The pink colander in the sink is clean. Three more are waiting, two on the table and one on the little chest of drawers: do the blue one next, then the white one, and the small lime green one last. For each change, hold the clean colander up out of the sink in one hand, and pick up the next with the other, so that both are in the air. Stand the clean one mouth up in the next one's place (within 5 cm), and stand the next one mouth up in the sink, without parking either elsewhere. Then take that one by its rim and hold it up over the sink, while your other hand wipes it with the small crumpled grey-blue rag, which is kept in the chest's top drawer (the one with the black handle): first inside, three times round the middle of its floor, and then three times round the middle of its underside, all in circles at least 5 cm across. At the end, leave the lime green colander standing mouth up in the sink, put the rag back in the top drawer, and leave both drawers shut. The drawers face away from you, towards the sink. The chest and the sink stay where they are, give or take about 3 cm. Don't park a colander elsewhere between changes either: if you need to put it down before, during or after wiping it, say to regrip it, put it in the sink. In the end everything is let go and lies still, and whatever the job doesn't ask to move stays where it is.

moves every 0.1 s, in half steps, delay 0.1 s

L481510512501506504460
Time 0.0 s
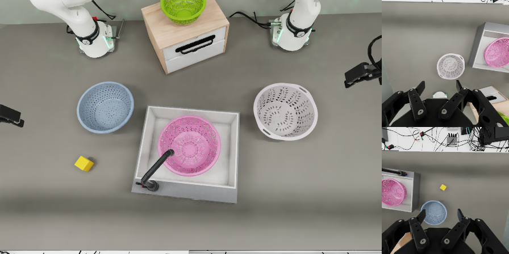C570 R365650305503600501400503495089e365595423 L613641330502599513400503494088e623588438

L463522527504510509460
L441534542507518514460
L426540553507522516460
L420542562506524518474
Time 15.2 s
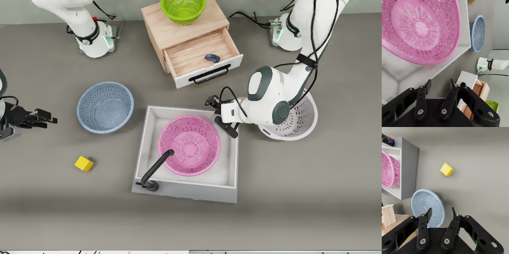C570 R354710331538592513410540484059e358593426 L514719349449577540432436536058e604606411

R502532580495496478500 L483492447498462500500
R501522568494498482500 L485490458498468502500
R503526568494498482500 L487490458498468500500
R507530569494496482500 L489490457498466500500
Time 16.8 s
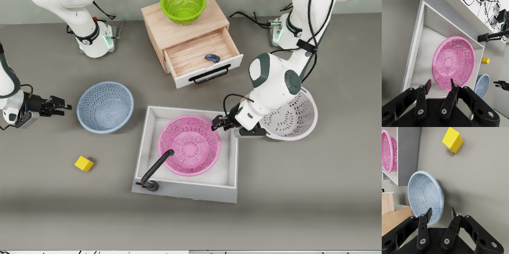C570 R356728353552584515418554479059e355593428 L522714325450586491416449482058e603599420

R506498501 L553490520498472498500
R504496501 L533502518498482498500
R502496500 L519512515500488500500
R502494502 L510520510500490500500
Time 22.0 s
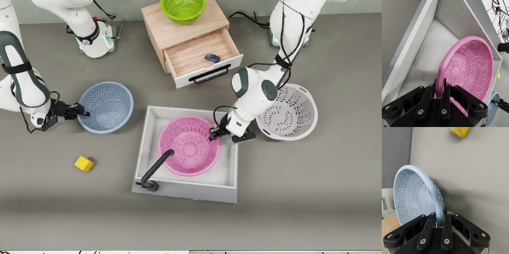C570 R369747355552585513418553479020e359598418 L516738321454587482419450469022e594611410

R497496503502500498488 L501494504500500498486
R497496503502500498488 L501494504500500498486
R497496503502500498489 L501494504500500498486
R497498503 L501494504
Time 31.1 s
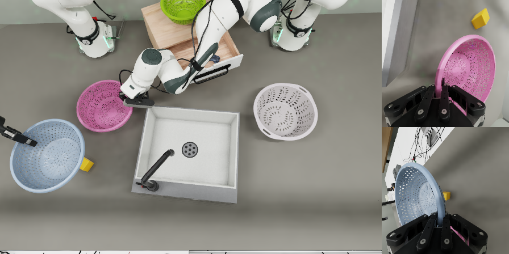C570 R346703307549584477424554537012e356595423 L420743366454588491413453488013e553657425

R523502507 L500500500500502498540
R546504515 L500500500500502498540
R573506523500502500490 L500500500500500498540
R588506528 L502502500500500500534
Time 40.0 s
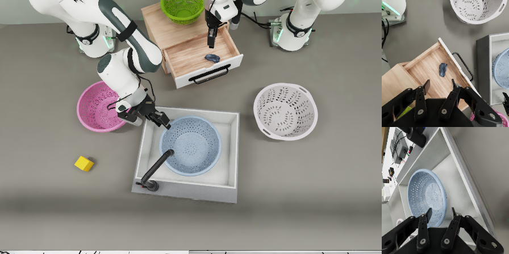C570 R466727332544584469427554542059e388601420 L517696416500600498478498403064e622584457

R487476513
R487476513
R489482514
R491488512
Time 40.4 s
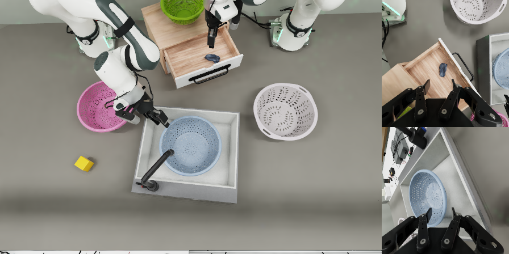C570 R465724333545584470427554542059e387599423 L518696416500600498478498403064e622584457

R493492511
R494494507
R495496505
R495494505
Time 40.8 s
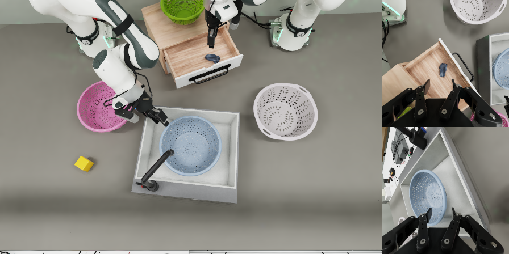C570 R464724334545584470427554542059e387598424 L518696416500600498478498403064e622584457

R497496503
R499496504
R500498500
hold
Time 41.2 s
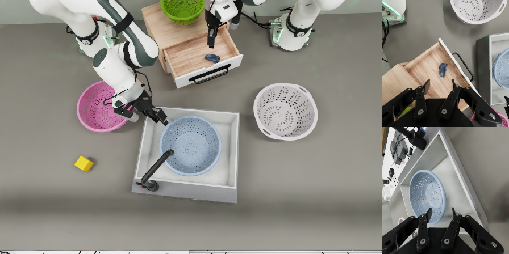C570 R464723334544585470427553543059e387598425 L518696416500600498478498403064e622584457

hold
hold
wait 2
L504500501500506500500
L508502502498510502500
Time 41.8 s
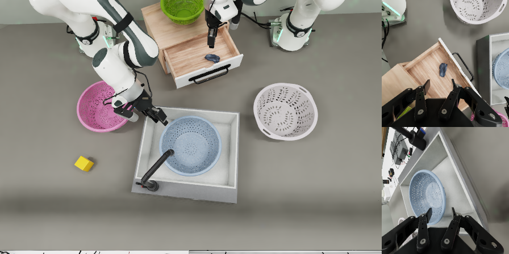C570 R464723334544585470427553543059e387598425 L518696416500600498477498403064e622584457

L512502503493518503500
L518504504491526504500
L524506503488532508500
L528506504486536509500
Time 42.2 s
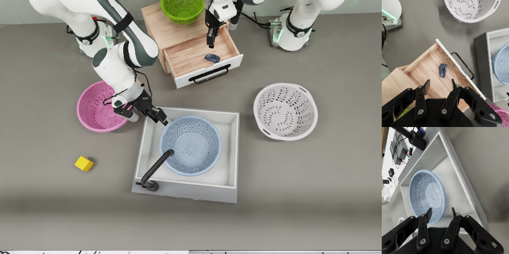C570 R464723334544585470427553543059e387598425 L518697416500600496469496405064e623584457

R498508500502506498500 L526528504488532509500
R496512501503510495500 L522550503490524508500
R506534493503512495500 L515574499492516506500
R518556486503510495500 L508588494495508505500
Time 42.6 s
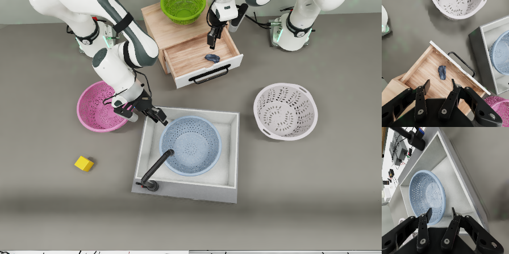C570 R464723334544585470428553545059e387598425 L520700416497600492456491411064e626584458

R529576474500506498500 L501596488497504503500
R539586464 L495602485
R543586456 L493594484
R543582454 L491586486
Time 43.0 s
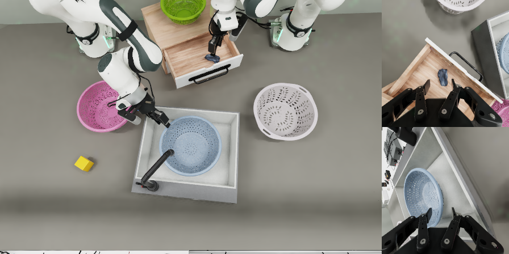C570 R466731334544585471430553548059e389602420 L522713416495599491454489412064e620585457

R536570457 L492570488
R531560462 L494556488
R523540470497504497482 L496536491498502502487
R516524477497504497482 L498520491498502502487
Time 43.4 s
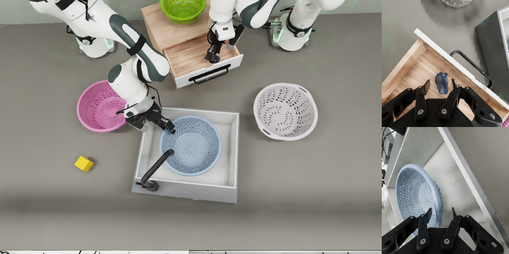C570 R470739331543585471430552548059e393609412 L521723415496599491453490412064e612586455

R510514484497502497483 L497510493497502503488
R507508487 L497504493
R505508489 L497504493
R502510490 L499506494
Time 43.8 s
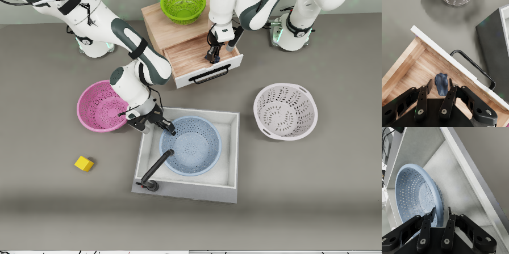C570 R472741329544585470431553549040e394611410 L520724415496599491453490412051e610586454

R499512494 L501506496
R501510496 L502506498
R500506498 L502506500
hold
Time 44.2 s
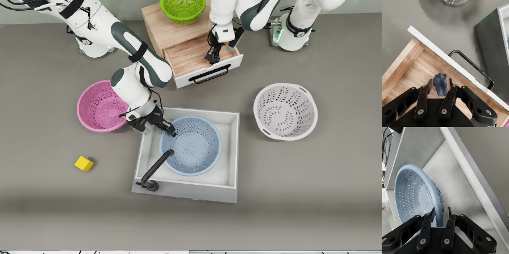C570 R472742328544584469431554549040e394612408 L520725414494599490453488413051e610586454

hold
R500496502
R497494503 L498498500
R497494503 L500494500
R497494503500500500460 L500494500500498498460
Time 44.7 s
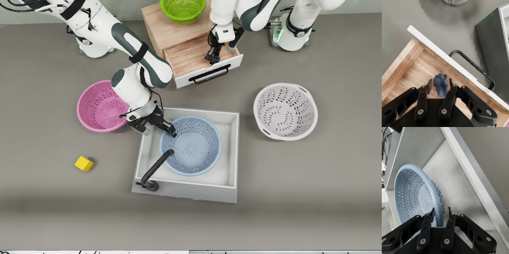C570 R472743328544584469431554548040e394613408 L521725414494599490452488413051e610586454

R497494503500500500460 L498494500500498498460
R497494503500500500463 L500494500500498498460
R497494503500500500480 L500494500500498498462
R495496505500500500488 L500494500500498498464
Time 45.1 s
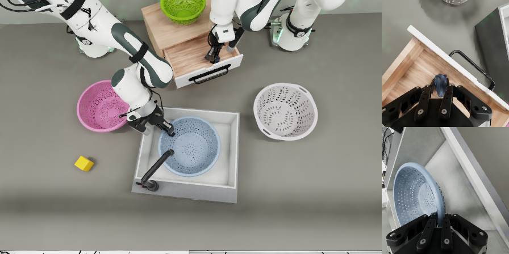C570 R472742328544584469431554548012e394613408 L521725414494599490452488413036e610586454

R495496505500500500489 L500494500500498498464
R495496505502500500489 L500494500500498498464
R495496505 L500494500
R495498505 L498494500
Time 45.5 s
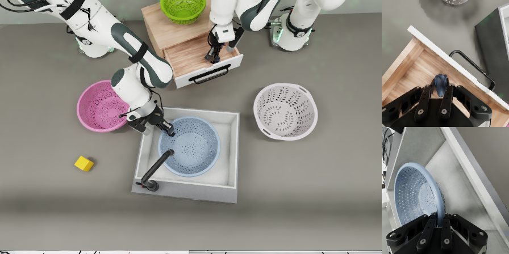C570 R472742327544584469432554548012e394613408 L521725414495599490452488413035e610586454

R497496505 L498496500
R496496507
R496496507
R496496507
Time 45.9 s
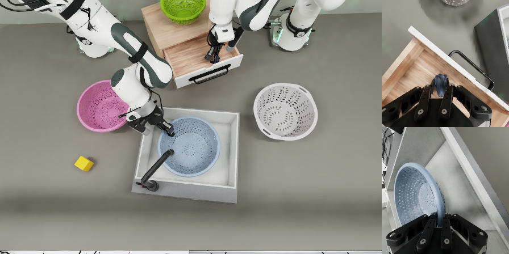C570 R472742327544584469431554548012e394612408 L520725414495599490453489413035e610586454

R503476503 L501474504
R509454496 L503448507
R517420487 L503410505
R522394484 L503378505501500504490
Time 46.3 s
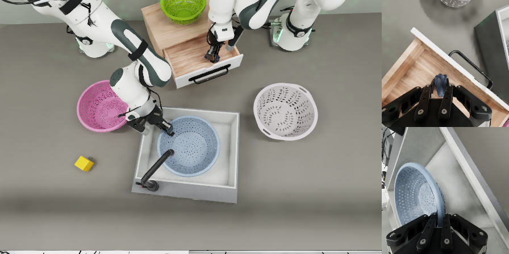C570 R472739327544584470432554550012e395610412 L520722414496599490453489412035e612586455

R524378493497496503490 L489368475502496511490
R524374501497494505490 L477374448505494515490
R517398522499490512490 L468406431507494516490
R512426538498484516490 L462440424509496516490
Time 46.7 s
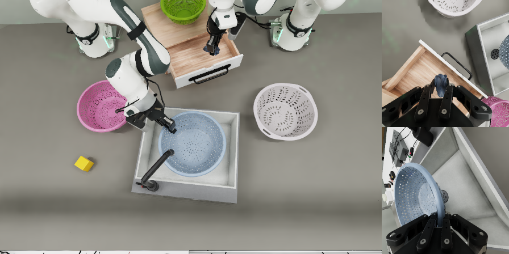C570 R476721326544585470430553548012e396603422 L518703409493599488457486411035e621584457

R507448549499482520490 L456464424509496514490
R506468538498484518490 L462484442508498510490
R504468530498484520490 L456488441508500510490
R501464521496480520490 L449488437508500510490
